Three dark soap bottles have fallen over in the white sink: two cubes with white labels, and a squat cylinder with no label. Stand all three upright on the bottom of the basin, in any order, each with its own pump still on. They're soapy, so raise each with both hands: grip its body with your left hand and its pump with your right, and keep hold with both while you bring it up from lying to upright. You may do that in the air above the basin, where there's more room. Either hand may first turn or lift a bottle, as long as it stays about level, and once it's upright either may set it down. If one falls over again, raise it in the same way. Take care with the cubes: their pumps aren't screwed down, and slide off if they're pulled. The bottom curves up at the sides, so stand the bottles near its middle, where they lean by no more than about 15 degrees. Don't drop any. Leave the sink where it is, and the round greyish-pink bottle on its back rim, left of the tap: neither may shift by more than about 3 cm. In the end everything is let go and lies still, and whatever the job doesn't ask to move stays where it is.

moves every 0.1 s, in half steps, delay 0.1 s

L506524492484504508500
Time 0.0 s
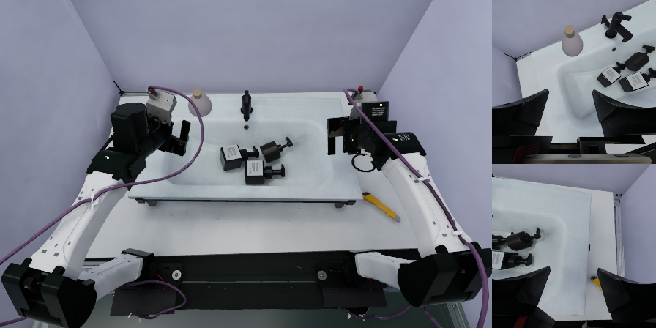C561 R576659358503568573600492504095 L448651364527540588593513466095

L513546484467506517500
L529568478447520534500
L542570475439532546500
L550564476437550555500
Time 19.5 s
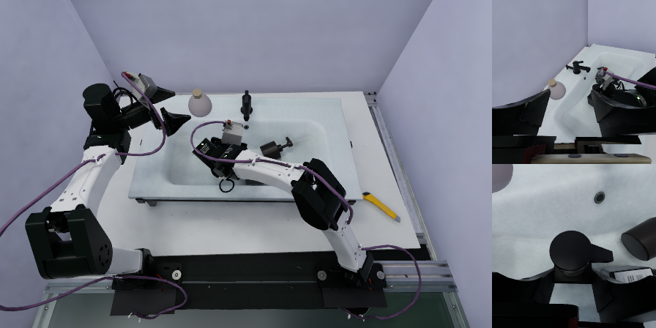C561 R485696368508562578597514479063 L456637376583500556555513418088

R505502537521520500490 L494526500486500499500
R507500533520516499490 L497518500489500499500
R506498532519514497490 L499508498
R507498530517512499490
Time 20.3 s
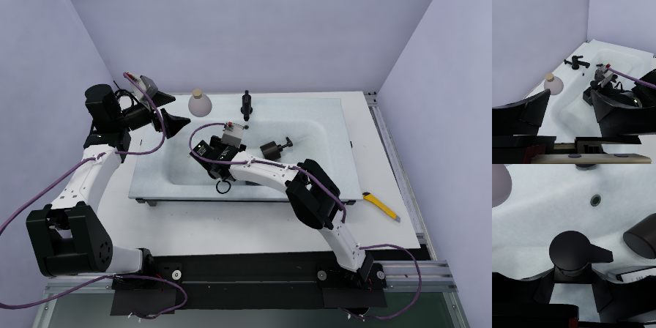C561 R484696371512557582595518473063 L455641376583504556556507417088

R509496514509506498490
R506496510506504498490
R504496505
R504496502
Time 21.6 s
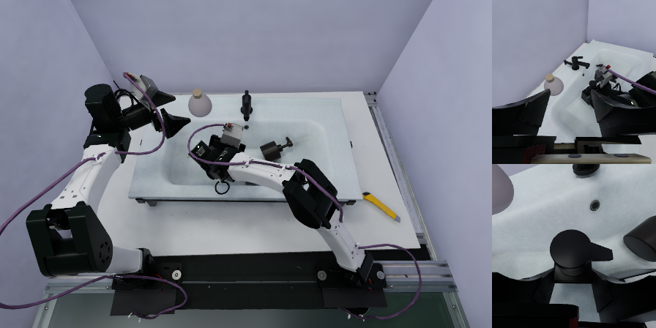C561 R484696373515553584594519472063 L456640376583504556556507417088

R503498500
R503506497
R503516497
R505522493495500497490
R505528491493498495490
R507528489492498496524
R505528488492498496524
R505526488492498496519
R504524486492498496500
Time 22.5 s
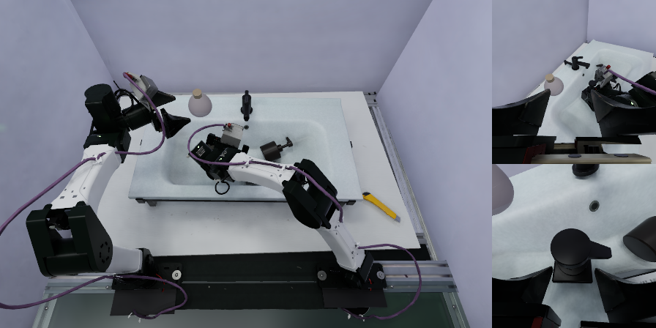C561 R484696373515552584594519471085 L456640376583504556556507417088

R506514479492498496500
R507504471492500494500
R506488461492500494500
R506472451493502495500
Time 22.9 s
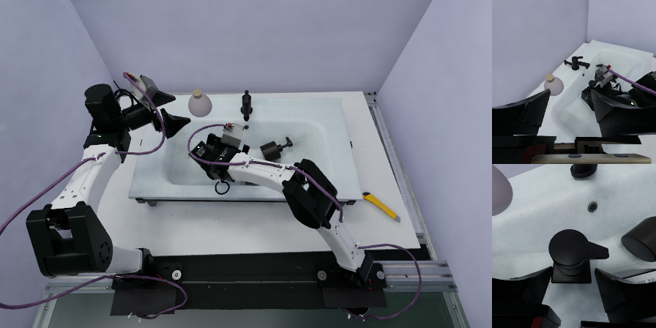C561 R485696373517552584594517470085 L456640376583504556556507417088

R493454448494496500500
R484438450495494504500
R489424459490480503500
R496412470484468503500
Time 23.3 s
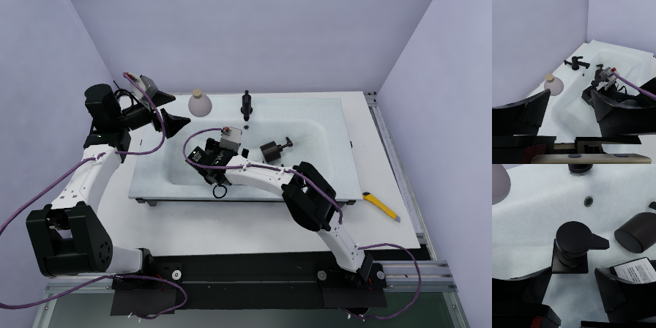C561 R485695368519553583595513470085 L456640376583504556556507417088

R510390478477436498500
R523382478472408492500
R548372486484388484500 L516524497482498500490
R556358492500374484500 L532550494464496501490
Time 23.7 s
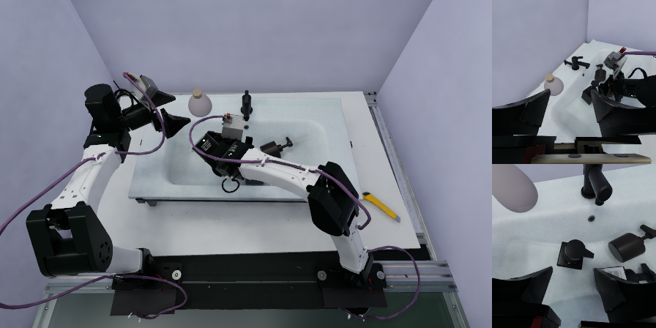C561 R489680366502558582599509491085 L456640376583504556556507417087

R558346485527362483500 L564582483442500509493
R552336478551354483500 L590602474427502519500
R551328465583358480500 L613612463429512536500
R551318458605364482500 L619620452434518552500
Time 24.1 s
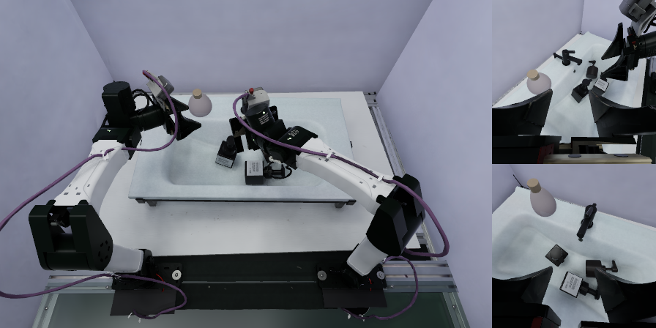C561 R507658368466552579591498540085 L466647374584518551553492415079

R552318441628380481500 L618616445452530567500
R553312429643392484500 L613606439468540577500
R561326407653410484500 L599600441486546582500
R567336389659424481500 L583598441494550586500
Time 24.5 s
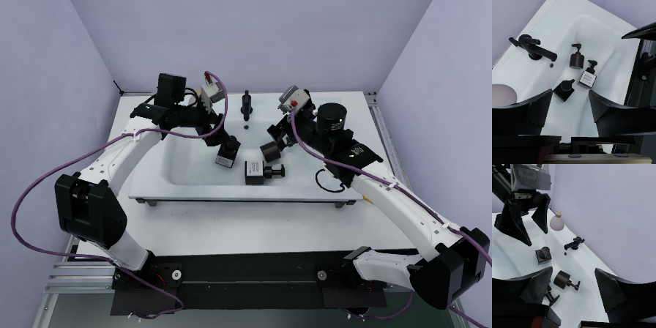C561 R525636364436516575566462565085 L489658368582549529540488409079

R567374384643444477500 L559604440499548592500
R564404384626460470500 L538608442501548598500
R550446404591476471500 L511612444503538600500
R542484426559488474500 L490608448503532600500
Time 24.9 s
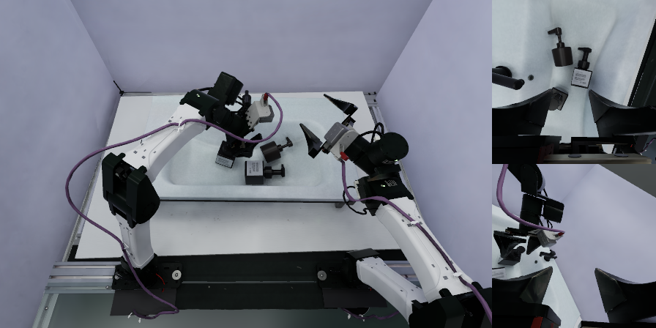C561 R543620353426479564553423536085 L506669361563577512517502401079

R512502446533486480500 L488592461502520580500
R492512462516484484500 L497570474503514560500
R477514472507482486500 L493544485502508537500
R475520479501482489500 L487522490501504523500
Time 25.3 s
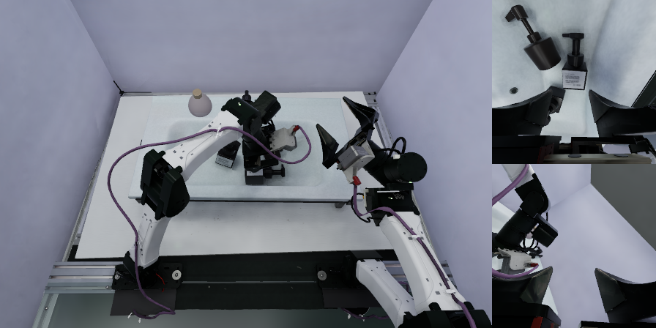C561 R549617348426471560548414519085 L510682356535593508503507400079

R477522482499484490500 L481510493500502516500
R477522482498484491500 L483506496499500511500
R480520483499484493500 L488504495498502510500
R483516486498488494500 L489504493498502510500
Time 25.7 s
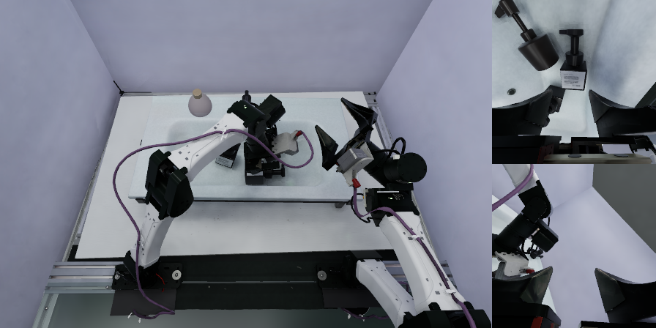C561 R548618347423473558546413519085 L509683355531595509502508400079

R488510489499490496500 L491506495498502507500
R494504492 L492512494497500505500
R497502497 L493514495
L496512495
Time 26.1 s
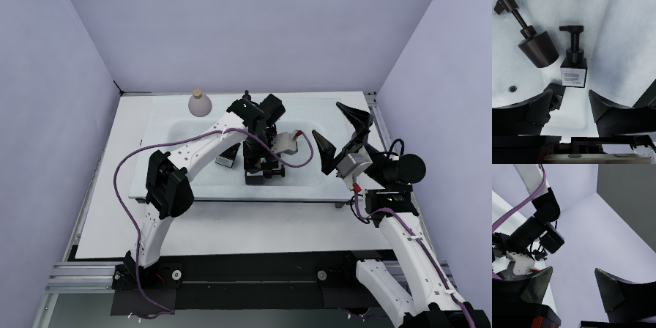C561 R546619345420474554542412521086 L508682355529595509501509400079

R503502503 L499512496
R504502505 L497510497
R504500505 L499508496
R503502503 L497506497
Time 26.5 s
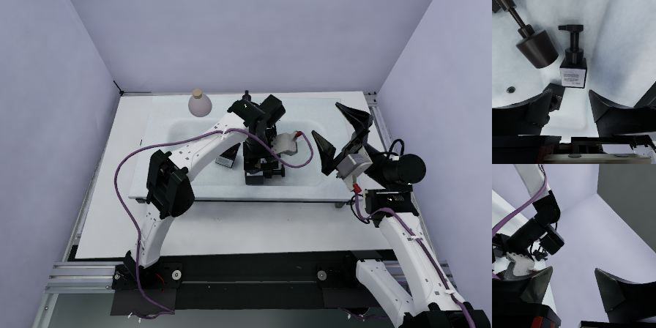C561 R546619345419475554542412522086 L508683355528596508501508400079

hold
hold
L503496500
L503496500
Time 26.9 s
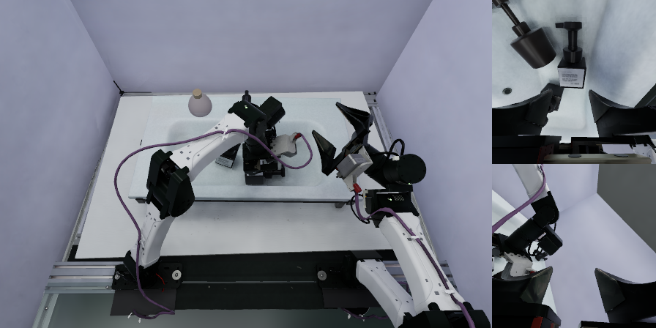C561 R546619345420475554542412522086 L508684355527596507501507400079

L503496500
L501494502
L501494502
L503494503
L504494502
L497514497494502508500
L489534491486502517500
L501558504487502516500
L513578518493502511500
L503570510496500508500
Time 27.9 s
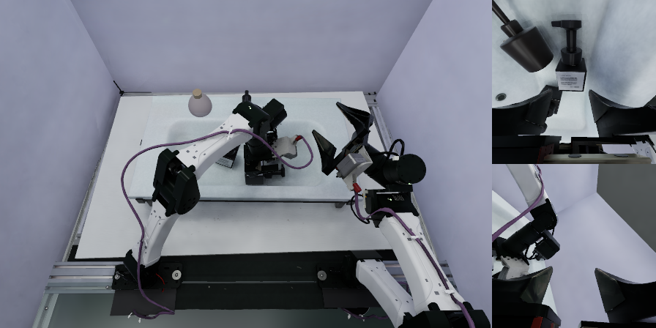C561 R546619345420474554543412521086 L508690355522597503501503400079

L497552505497500505500
L493530501
L497514503
L500506503
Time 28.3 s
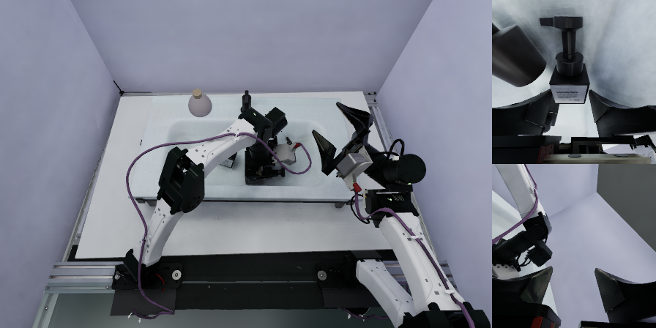C561 R546620345420475554543412522086 L508697355519598500501500400079

L498506501
L497506500
L497506500
L497506500
L496504501
L497504500
L497504500
L497504500
hold
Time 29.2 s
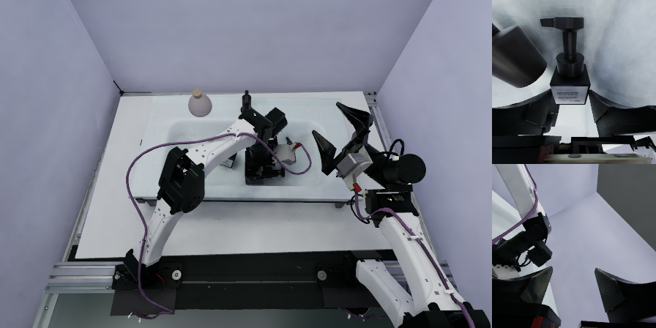C561 R546620345420475554543412522086 L508698355519598500501500400079

hold
L500502500500502500472
L500502500500500500471
L500502500500500500480
L501502502501500502488
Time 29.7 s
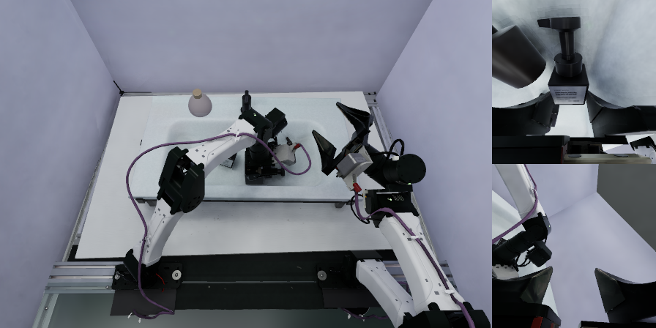C561 R546620345420475554543412522086 L508698355519598500500500400064

L501502502501500502487
L501502502501500502487
L493488498500504503490
L488474492498506504490
L484450490502532506490
L480426488508554506490
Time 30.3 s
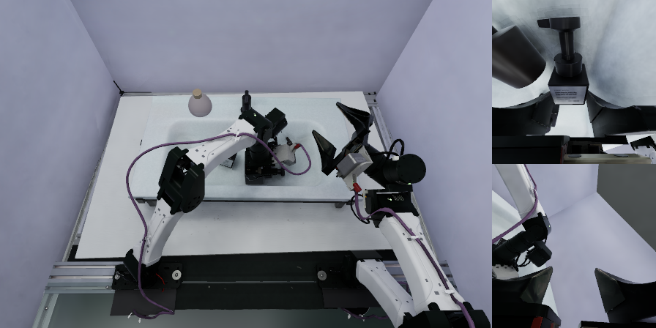C561 R546620345420475554543412522086 L507698355518598500498500400064

L490390501524580498490
L505358512541596487490
L529316531563598466490
L544280544580594446490
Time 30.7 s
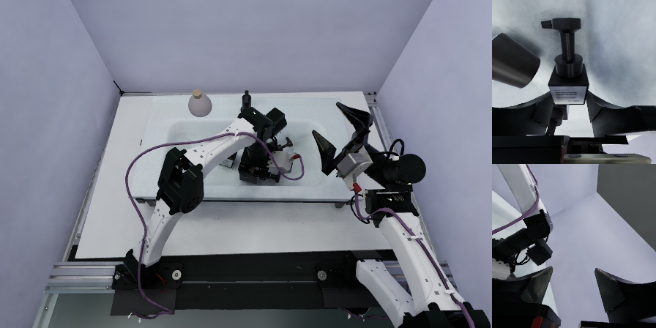C561 R546620345420475554543412522086 L505693356514599499466504406064

L562258552591586421490
L574252558598584405490
L585260536592586389490
L588260518589590379490
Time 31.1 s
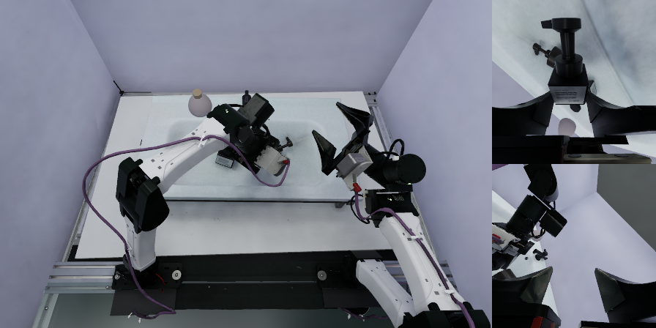C561 R546620345420475554543412522086 L508670359545588518439545434064

R495514478518492485484 L593274471575598372490
R490528456535482470484 L599276425568608370490
R467554423538460461490 L586298410553596383490
R446560392536438456500 L569316408540582398490
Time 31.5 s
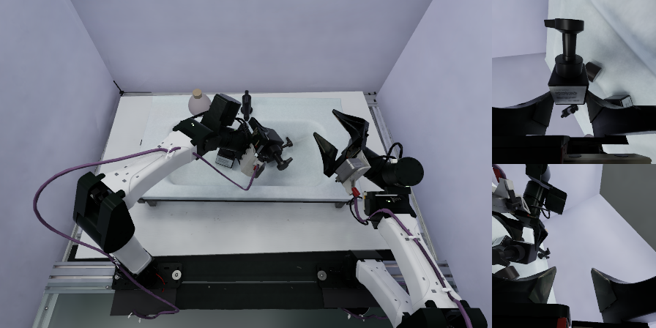C561 R546625344417477551538410521070 L515658357584554509452581466064

R425550395536436465500 L540344435531556425490
R422542414536444475500 L518372459523536444490
R433546452530460486500 L504384473521522459490
R440550478522474492500 L500392479520516468490
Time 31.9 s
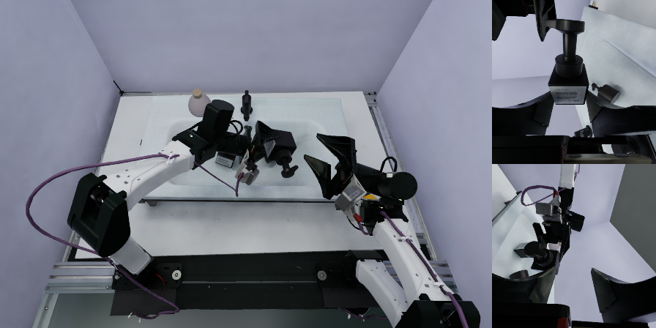C561 R538634332405484526520404517070 L522653351595530491469593478064

R464536494515486496500 L500394479520514470490
R481510493516494497500 L499398480519512473490
R495484494518500500500 L498400478519512473490
R498484494516500500500 L496404480519512476490
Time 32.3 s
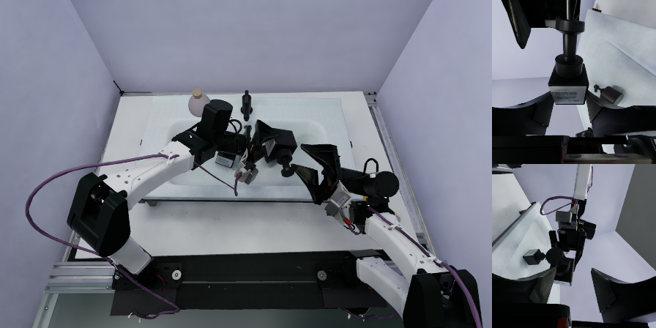C561 R532641331402487517516403518070 L522651351596527490472594479064

R496488495513500500500 L497410481518510477490
R496490495510500499500 L498428486516508482490
R497492497507500499500 L502456493511506488490
R499492498 L504484502505502496490
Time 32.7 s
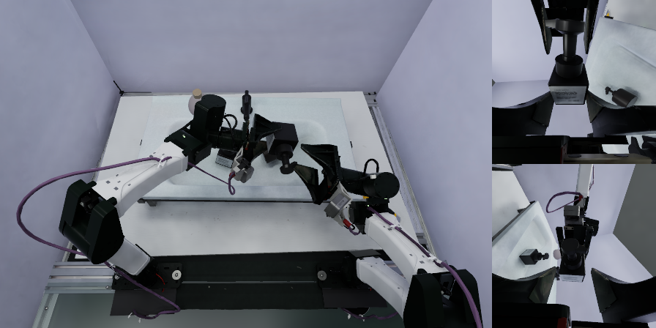C561 R532641331402486516516402514070 L522640348597518487480597487064

R500494500 L504502507
R500496500 L503506510
L502506512
L503506510
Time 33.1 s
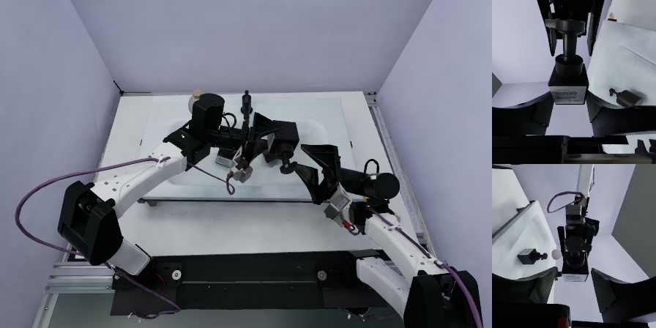C561 R532640330402486516516402511070 L522638347598516486482598489064

L502508509
L502514509
L501518507495496504490
L501514507
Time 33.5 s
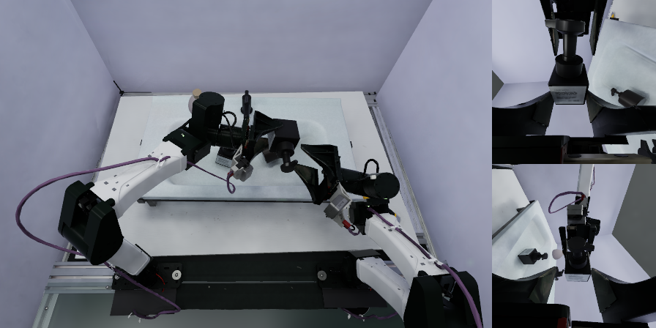C561 R532640330402486516516402512070 L522638348598516486482598489064

R500496500 L500508503
R500496500
R500496500
R500496500
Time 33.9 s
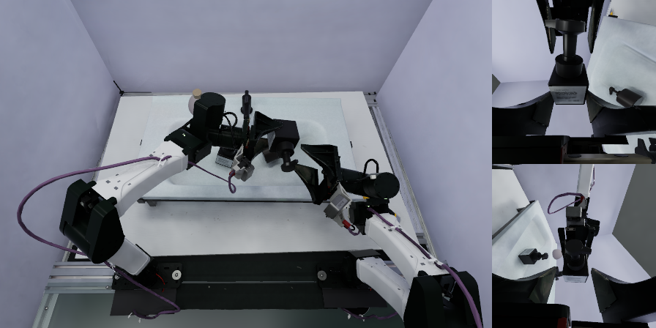C561 R532640330402486516516402513070 L522639348598517487481597488064

R500496500
hold
hold
hold
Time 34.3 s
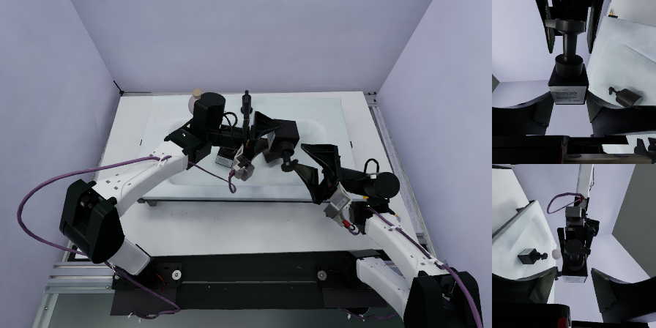C561 R532640330402486516516402512070 L522639348598517488481597487064

hold
R493494514506502500500
R483488527511502501500
R470494536506504500500
R464506538499506498500
R464504522499504498500
R467494507503500500500
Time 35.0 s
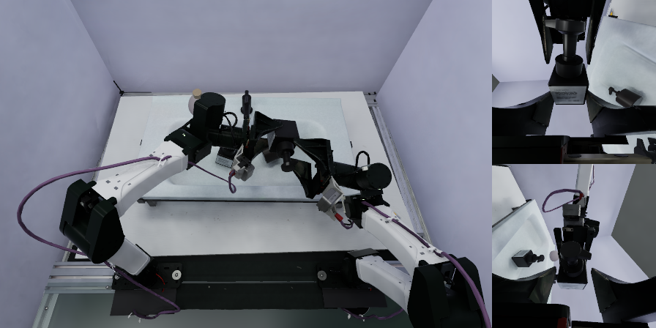C561 R527638334402485515516402511070 L522639348598518488481597487064

R480496507
R490502506
R501508510 L500496500
R505510509 L500494500
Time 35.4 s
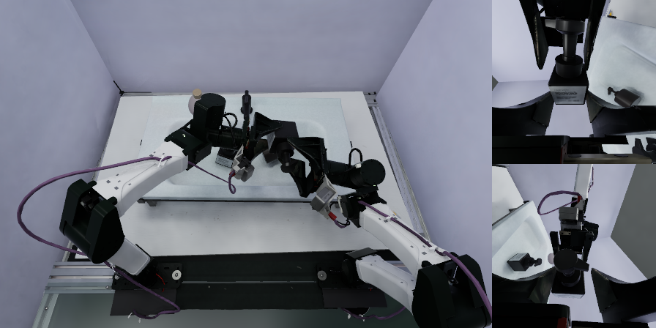C561 R523637334402484514517402510070 L522640348598518487481597487064

R505508506500502497464 L502494499
R505508506500502497464 L500496500
R504508505502500499478 L500496497
R504500502506502500493 L499502496
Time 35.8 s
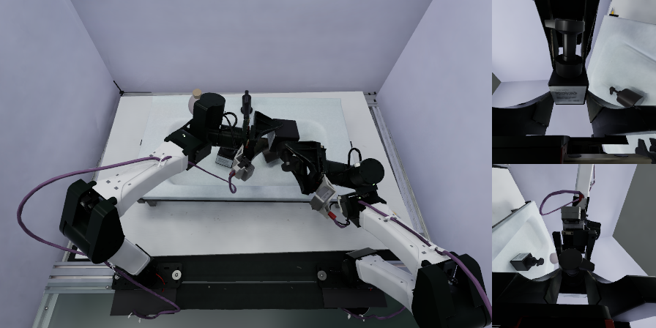C561 R523638334402486514516402512042 L522639349598517488482598488064

R503500503504502499493 L500502497
R504500502504502499493 L500502497
R501508504487502497490 L498504494486502502490
R501516507470502499490 L498506491474502501490
